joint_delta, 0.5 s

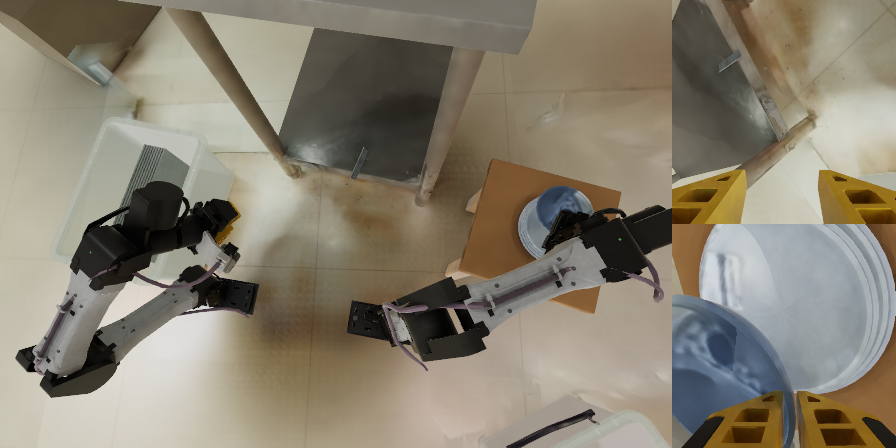R joints -58 97 91 -68 -15 47, 230 -518 394, 37 -8 -93, -90 22 -38, 5. L joints -26 44 60 -72 9 102, 154 128 435, 43 -38 -82, -63 52 -58, 36. Camera 31 -214 1126, 21 17 -96, 17 -98 -14

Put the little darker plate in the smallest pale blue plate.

R453520518500462435495 L500500500500500500499
